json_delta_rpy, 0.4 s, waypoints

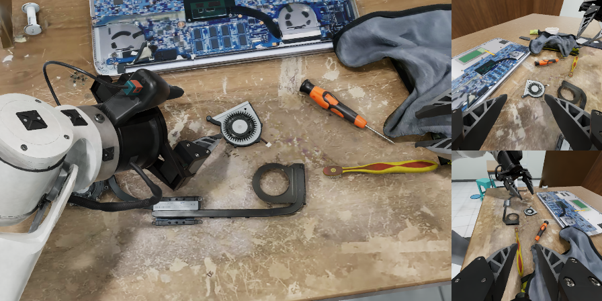R 393 -257 81, 23 75 -61, 96 -27 4, 35. L 465 -3 57, 37 -67 -64, -88 -48 0, 69. Camera 106 19 790, 39 -7 -92, -17 -99 0

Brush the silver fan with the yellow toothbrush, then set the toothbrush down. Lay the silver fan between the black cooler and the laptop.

{"right": {"position": {"x": -6.1, "y": -4.9, "z": -12.6}, "rotation": {"roll": -3.2, "pitch": 3.4, "yaw": 11.3}, "grip": 0.41}, "left": {"position": {"x": -2.1, "y": -29.0, "z": -15.9}, "rotation": {"roll": 3.4, "pitch": 1.8, "yaw": -8.8}, "grip": 0.83}}
